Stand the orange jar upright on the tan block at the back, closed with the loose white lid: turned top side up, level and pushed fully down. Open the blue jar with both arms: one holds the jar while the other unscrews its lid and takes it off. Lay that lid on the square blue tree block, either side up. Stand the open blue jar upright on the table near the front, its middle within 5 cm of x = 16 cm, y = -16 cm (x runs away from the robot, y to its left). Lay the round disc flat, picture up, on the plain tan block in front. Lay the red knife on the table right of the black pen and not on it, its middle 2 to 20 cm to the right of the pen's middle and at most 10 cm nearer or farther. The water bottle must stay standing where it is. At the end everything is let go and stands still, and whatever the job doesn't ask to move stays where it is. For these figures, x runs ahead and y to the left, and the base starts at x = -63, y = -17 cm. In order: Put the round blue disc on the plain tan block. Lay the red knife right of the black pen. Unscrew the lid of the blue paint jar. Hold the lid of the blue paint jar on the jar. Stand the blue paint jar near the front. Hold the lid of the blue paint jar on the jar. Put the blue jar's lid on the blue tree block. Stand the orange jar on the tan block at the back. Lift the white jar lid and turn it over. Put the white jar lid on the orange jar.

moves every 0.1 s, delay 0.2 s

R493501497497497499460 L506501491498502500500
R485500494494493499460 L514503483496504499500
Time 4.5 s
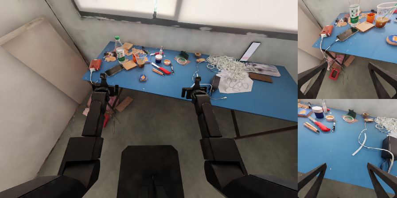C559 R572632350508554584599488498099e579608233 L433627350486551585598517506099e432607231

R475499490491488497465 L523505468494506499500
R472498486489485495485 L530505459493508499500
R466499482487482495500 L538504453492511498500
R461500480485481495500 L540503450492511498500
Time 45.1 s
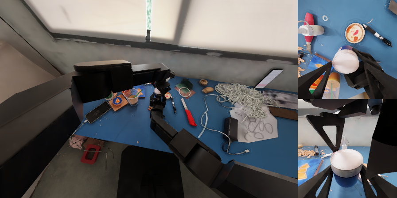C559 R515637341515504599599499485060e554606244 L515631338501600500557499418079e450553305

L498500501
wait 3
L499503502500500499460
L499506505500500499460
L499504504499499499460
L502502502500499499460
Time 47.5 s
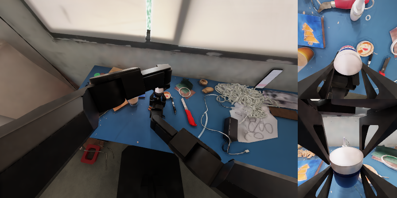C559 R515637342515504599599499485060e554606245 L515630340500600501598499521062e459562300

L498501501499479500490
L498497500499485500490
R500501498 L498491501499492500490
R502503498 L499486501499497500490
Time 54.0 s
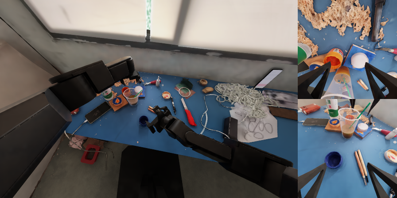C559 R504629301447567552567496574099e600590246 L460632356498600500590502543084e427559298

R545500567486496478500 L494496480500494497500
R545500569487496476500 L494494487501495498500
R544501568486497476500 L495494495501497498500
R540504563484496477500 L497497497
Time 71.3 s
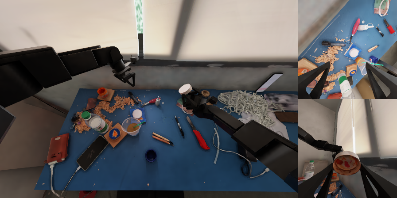C560 R547596320433436538550500587063e615583248 L480606336537589473565455439087e408540298

L568477486492496491500
L567474488493496491500
L570471488493496489500
L569472486492495489500
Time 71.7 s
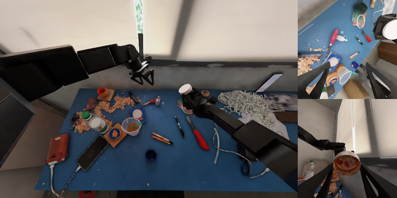C560 R547596320433436538550500587063e615583248 L506599331551579466564439453087e420542303

L562477487493495490500
L555482486493496491500
L539487489494497494500e525519500
L529489493496498496500e520518498
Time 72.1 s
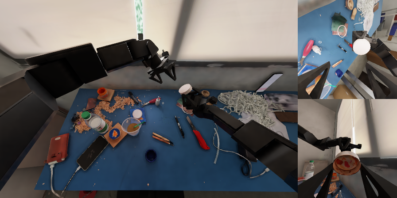C560 R547596320433436538550500587063e615583248 L531590327564568463558426465087e432546307

L515495498498499497500
L505498500
L499500504
L499500503
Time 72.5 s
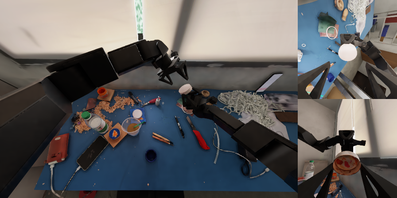C560 R547596320433436538550500587063e615583248 L538587325567564461555423468087e437550307

L499500503
L500500503
L500500502
hold
hold
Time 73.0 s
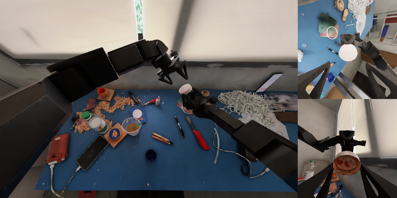C560 R547596320433437538550500587063e615583248 L538588325567564462555423469087e437550307

hold
L506504497500500500513
L512510493500500500513
L517515489500500500508
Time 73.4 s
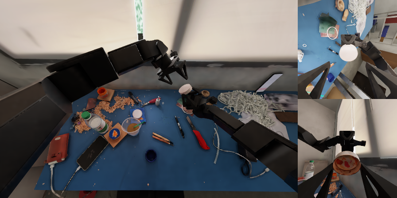C560 R547596320433437538550500587063e615583248 L538588325567564462555423468092e438551307

L518519486
L515520487
L512518489e512515495
L510516491e510514495
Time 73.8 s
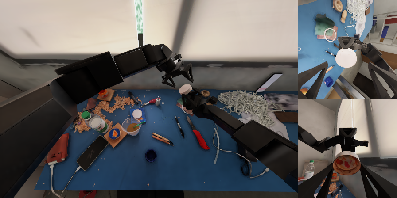C560 R547596320433437538550500587063e615583248 L544591323568563463555423468099e442554306

L510513490
L506507495
L502504498
L500504498
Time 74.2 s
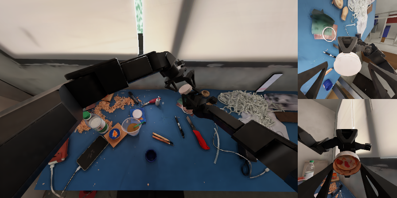C560 R547596320433437538550500587063e615583248 L548596320567564462555423468099e445558305

L500503498
L500503498
L501503498
L501503498
L501502498
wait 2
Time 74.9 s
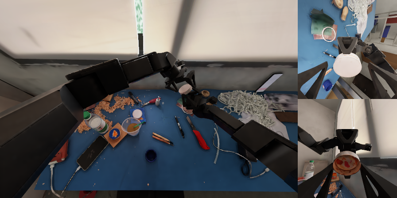C560 R547596320433437538550500587063e615583248 L548597320567564462555423468099e446558305

hold
L500500500500500500460
L500500500500500500460
L500500500500500500460
L500500500500500500460
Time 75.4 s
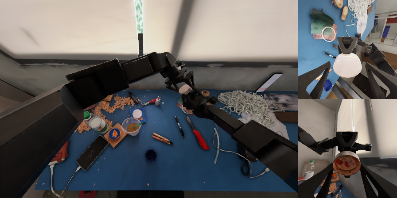C560 R547596320433436538550500587063e615583248 L548597320567564462555423469065e446558305

L500499499500500500460
L500499499500500500460
L500499499500500499460
hold
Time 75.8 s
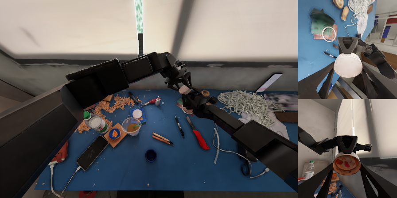C560 R547596320433436538550500587063e615583248 L548597320567564462556423469063e446558305

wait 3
R499501500500500500526
R499501500500500500526
R499500500500500501524
R500500500500500500506
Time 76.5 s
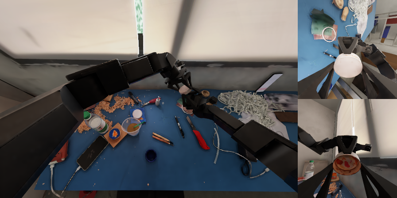C560 R547597320433436538550500587082e615583248 L548597319567564462556423469063e446558305

L500498502
L500499502
L500499502
R506505497 L491493505
R510509494 L483487509501501501490
R518516492497502496500 L463491513505501502490
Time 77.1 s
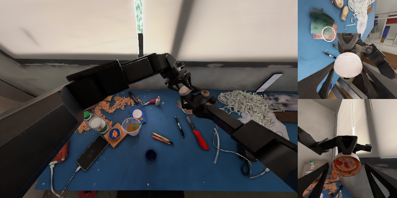C560 R547596320433436538550500587087e615583247 L548598319567563462555423469063e445558304

R522521488494504493500 L448497517509501502490
R526519486490507487500 L435508513511502504490
R526512487488508484500 L434513511512503505490
R524501486489507485500 L435514506512505505490e450498482
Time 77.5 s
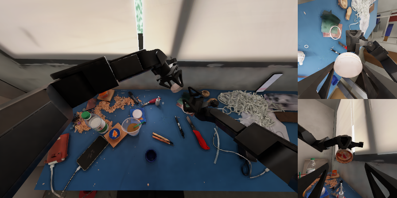C560 R551602317431442543552501585087e617582244 L534596323565567465556426463063e434556304

R521500487489507485500e525477467 L435513507512504504490e452498479
R519500486490507486500e522477469 L436514505510503503490
R518499487491507487500 L433517506511502505490
R515499488492505488500 L434517507511502505490
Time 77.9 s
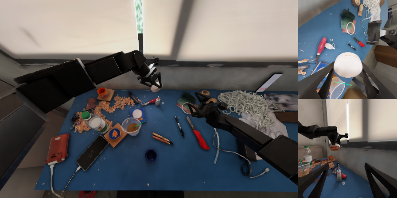C560 R561607313427472563565503576087e628573231 L506602327559577475557439445063e414553296

R513497490493504491500 L434519504510503505490
R509498492495503494500 L433520504510503505490
R507497494497502495500 L432520507510502505490
R504497497498501497500 L430520508510501506490e470497471
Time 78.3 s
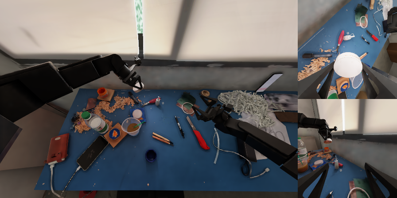C560 R565609310429488569570501572087e633567225 L485606330554583485556451433063e400549288

R503496498 L428522510509500506490e473499471
R503497499 L429520510509499504490
R503498499 L427518513511499506490
R503498500 L426517512510499506490
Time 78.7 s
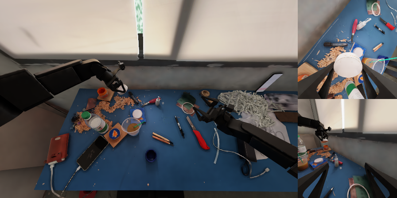C560 R566608309429492570571500571087e634565224 L458614332549587496552468421063e388547278

R503498499 L426518510509499505490
R503499500 L425519510510499505490
L423518510510498506490
L425518509509498506490
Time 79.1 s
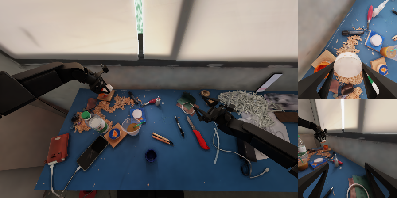C560 R566608309429492570571500571087e634564224 L436619336545589508550483415063e383544272

L428518508509499505490e495503490
L454524507505497503490e502511497
L479530506501494501490
L504524506
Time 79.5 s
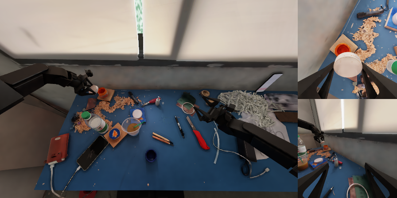C560 R567608309429492570571500571087e634564224 L409626340539589522549500413063e381544269

L519516508
L513508505
L503505501
L497503500
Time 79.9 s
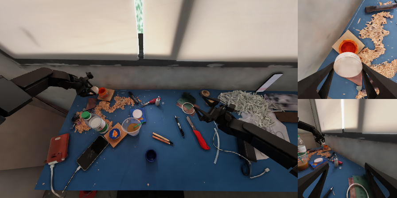C560 R567608309430492570571500571087e634564224 L412632343539589522550500413063e383547270

L498503500
L498503500
L499503500
hold
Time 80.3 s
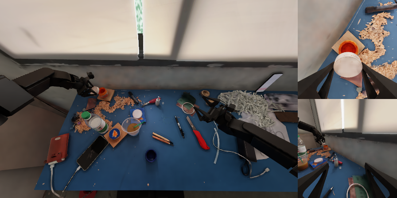C560 R567608309429492570571500571087e634564224 L411632343539590522550500414063e383548271

hold
L502501500
hold
hold
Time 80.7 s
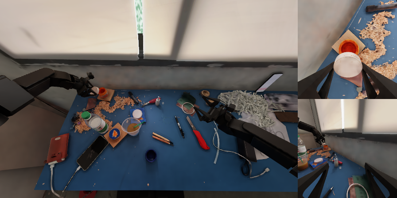C560 R567608309429492570571500571087e634564224 L411632343538590522551500414063e384548271

hold
L505501502
L510502504
L515501506
L516500507
L511498505
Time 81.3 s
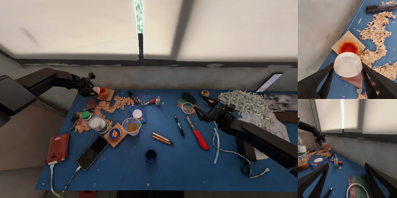C560 R567608309429492570571500571087e634564224 L413633343537590522550500414063e384548272

L510498504
L509497505
L510497505
L510497506
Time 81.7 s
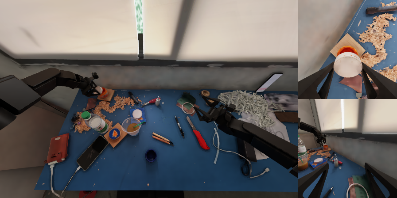C560 R567608309429492570571500571087e634564224 L416634344537591521550500414063e386550273

L508497506
L507498506
L506499506
L503500505
